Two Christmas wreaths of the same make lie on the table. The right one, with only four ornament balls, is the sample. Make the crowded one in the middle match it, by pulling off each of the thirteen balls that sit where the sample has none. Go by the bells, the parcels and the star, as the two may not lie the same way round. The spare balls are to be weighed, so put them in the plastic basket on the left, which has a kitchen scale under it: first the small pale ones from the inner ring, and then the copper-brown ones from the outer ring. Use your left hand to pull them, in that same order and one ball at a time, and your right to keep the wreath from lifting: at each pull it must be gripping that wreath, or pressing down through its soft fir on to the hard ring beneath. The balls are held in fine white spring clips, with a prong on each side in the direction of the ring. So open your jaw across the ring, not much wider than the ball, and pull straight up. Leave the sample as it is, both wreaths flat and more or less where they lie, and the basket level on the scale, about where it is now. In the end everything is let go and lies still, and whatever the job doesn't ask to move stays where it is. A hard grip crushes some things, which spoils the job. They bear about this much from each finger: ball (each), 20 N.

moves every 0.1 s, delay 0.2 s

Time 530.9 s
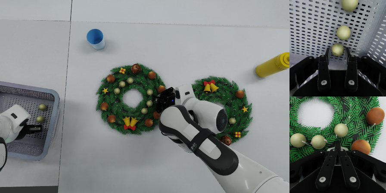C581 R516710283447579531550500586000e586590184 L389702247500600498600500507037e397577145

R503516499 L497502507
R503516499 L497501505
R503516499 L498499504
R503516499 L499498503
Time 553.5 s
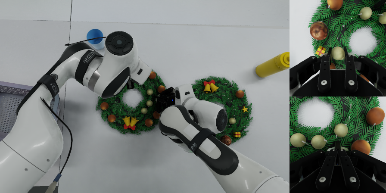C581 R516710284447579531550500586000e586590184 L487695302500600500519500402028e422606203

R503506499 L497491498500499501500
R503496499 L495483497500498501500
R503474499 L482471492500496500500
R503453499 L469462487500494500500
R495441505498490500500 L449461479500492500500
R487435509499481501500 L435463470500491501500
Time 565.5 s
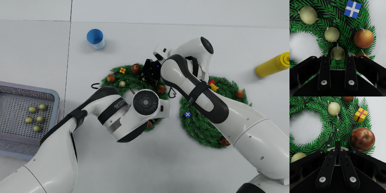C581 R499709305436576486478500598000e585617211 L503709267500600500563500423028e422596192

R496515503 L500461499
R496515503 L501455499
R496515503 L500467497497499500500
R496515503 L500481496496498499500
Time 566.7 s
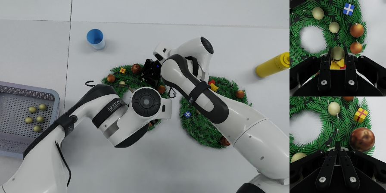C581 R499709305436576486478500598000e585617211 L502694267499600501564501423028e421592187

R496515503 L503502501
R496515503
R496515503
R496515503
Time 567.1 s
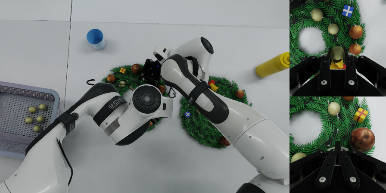C581 R499709305436576486478500598000e585617211 L503695267500600500564500423028e421593188

R496515503 L498499500
R496515503 L498499499
R496515503 L498499499
R496515503 L498499499
R496515503 L498499499
R496515503 L498499499
R496515503 L498499499
R496505503 L491492497501499500500
R496496503 L485484496501498500500
R496476503 L466474491500495500500
R496455503 L449467485500493500500
R498446499499508499500 L430464478501491501500
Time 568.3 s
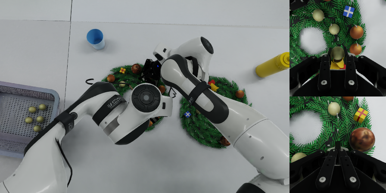C581 R498709305436576486478500598000e585617210 L502693268500600499565499424028e420592187

R501441494497515497500 L418463474502490501500
R505449482495525494500 L412466470502489501500
R508461470494531493500 L409469468502489501500
R510473460493535491500 L408473468502488501500
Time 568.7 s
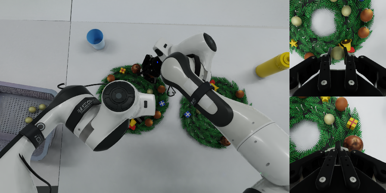C581 R497700307435576491486500599000e585613208 L486683265501600498571498429028e413585176

R513480454492536491500 L409477468502488501500
R517484453492537490500 L411480469502488501500
R519484455493538491500 L412482469502489500500
R519484457494539492500 L413486469502489500500
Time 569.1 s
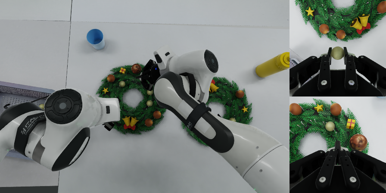C581 R497694300440580507519506598000e584600196 L460674259500600498578499438028e406578157

R519485458494538492500 L413488470502489499500
R518486459494538491500 L413493469502488499500
R517486461494538492500 L414497469502488499500
R516487463495538493500 L415504470502489499500
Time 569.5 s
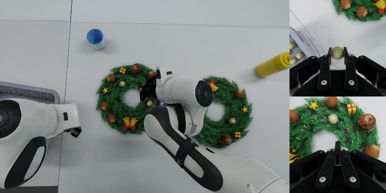C581 R500694290452585522555509583000e581590183 L434669252499600498584500446028e402577141

R515487466496536494500 L416510470502489500500
R513487473497528496500 L441510477502492500500
R514487474497529496500 L443520479503492502500
R515488474497531495500 L441530482503492503500
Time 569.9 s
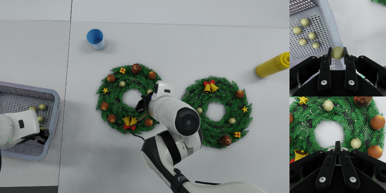C581 R502695279469590531581507559000e579586174 L410670245502600497590497457028e400578130

R516492472496535494500 L442547485503491503500
R515493470496537494500 L445560486503491503500
R514494476497532495500 L461563489503492503500
R513494484498527495500 L475561494503494503500
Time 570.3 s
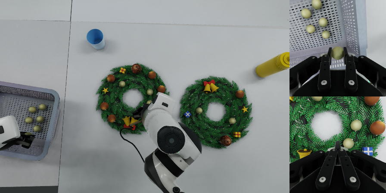C581 R504696271484593534595504532000e579584169 L394678240502600497594497465028e400579127

R512491495500518497500 L486551499502496503500
R511488502501512498500 L491542502501498503500
R509485507502507499500 L492532504501499503500
R508484507503506499500 L492526504501499503500
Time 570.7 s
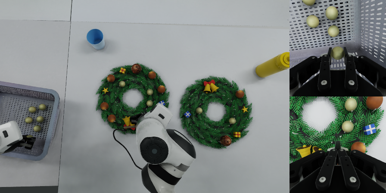C581 R505699264495595532599502510000e578583167 L388694237503600499596497471028e400578130

R507484507503505499500 L493518504502499503509
R506484506503504498500 L493513503502499503509
R504485504502503499500 L493508503502499503509
R502487503 L493505503502499503500
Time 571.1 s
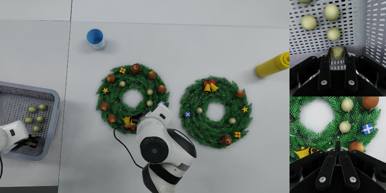C581 R507699265497594533600501507000e578583167 L388701238502600498596497471032e399578135

R501492501 L493504503502499503500
R500498501 L493504503502499503500
R500502500 L494504502501499503500
R500504500 L496504501
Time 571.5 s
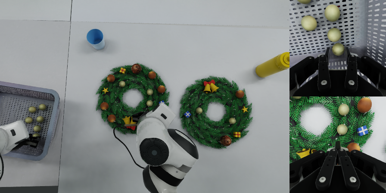C581 R508695266498594534600500505000e579582165 L387702238502600499596498471037e399578136

R500504500 L499502501
R499504500
R499504500
R499504500
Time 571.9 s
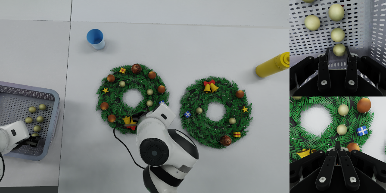C581 R508694266498594534600500505000e580582165 L386703238499600500596500471037e399577136

R499504500
R499503500
hold
hold
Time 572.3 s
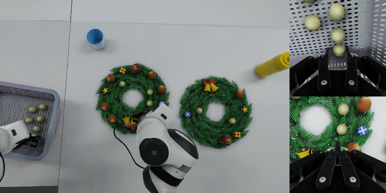C581 R508695266498594534600500505000e579582165 L386703238499600500596501472037e399577136

hold
hold
hold
hold
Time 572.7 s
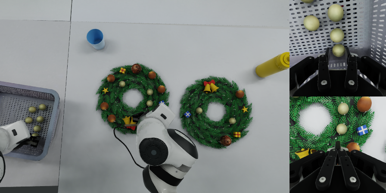C581 R508696266498594534600500505000e579583166 L386703238499600500596501471037e399577136

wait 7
R501505500 L500490499
R501510500 L500480499
R501519500 L502460499500498499500
R501527500 L504443499500496500500
R502530500 L517430502501494500500
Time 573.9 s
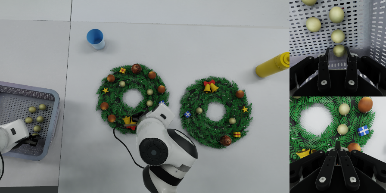C581 R507696266498594534600500505000e579583166 L386701239499600500596500472037e399578135

R503530501 L530424505501492500500
R504525502 L549433511501491500500
R504520502 L563445517501491499500
R504515502 L575464522500491498500
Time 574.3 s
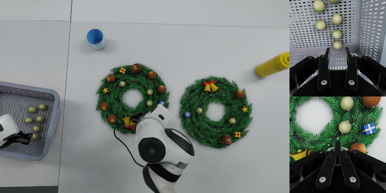C581 R507704266498594534600500506000e576585169 L389682242498600500598501478037e400579129

R505512501 L581478526499491497500
R505510501 L583491529498491496500
R505510501 L584499532497491496500
R505510501 L584507533496491496500
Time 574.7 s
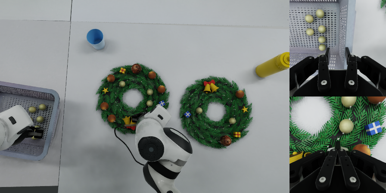C581 R506709266498594534600500505000e574586170 L409669248496600503599504487037e402579129

R505511501 L585510535496491496500
R505514501 L585514535496490495500
R505517500 L585516536497490495500
R505517500 L583519537497491496500
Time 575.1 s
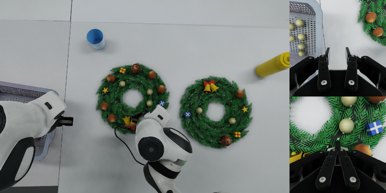C581 R506710266498594534600500506000e573586171 L432669257496600503600504497037e404577141

R505517500 L582521538498491497500
R506517500 L581523538498491498500
R506517500 L581525538499491498500
R506517500 L581527538499492498500
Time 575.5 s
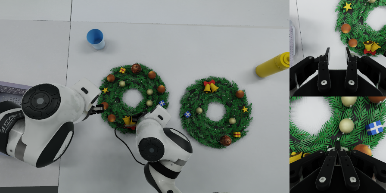C581 R506710266497594535600501506000e573587171 L455674265498600501600502508037e407579159

R506517500 L581529538499492497500
R506517500 L581530538498492497500
R506517500 L581532537498491497500
R506517500 L578534536498491497500
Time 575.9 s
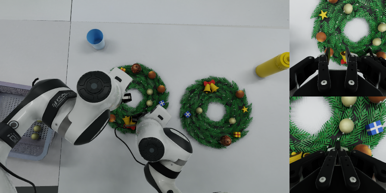C581 R506710266497594535600501506000e573587171 L477681274497600502599502517037e411585178

R506517500 L575535534497491498500
R506517500 L563536529497492499500
R506517500 L552537525497493499500
R506517500 L533535518497496499500
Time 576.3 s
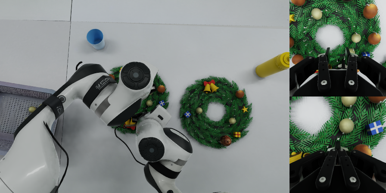C581 R506710266497594535600501506000e573587171 L499691283499600502597500526037e420597195

R506517500 L518533511498498499500
R506517500 L507526507
R506517500 L503520504
R506517500 L503515503
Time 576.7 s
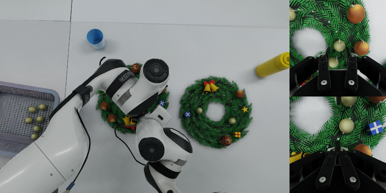C581 R506710266497594535600501506000e573587171 L509703288499600500595501530037e428609203

R506517500 L504513502
R506517500 L504510501
R506517500 L504507501
R506517500 L504504500
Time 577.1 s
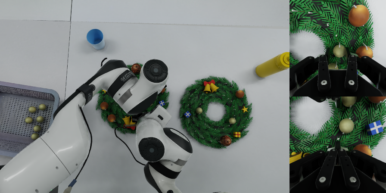C581 R506710266497594535600501506000e573587171 L509708288498600500595502530037e429611205

R506517500 L504501500
R506517500 L503500501
R506517500 L503500501
R506517500 L503500500
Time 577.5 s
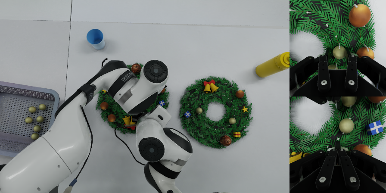C581 R506710266497594535600501506000e573587171 L509709288498600500595502530037e429612205

R506517500 L502501500
R506517500 L502501499
R506517500 L501501499
R506517500
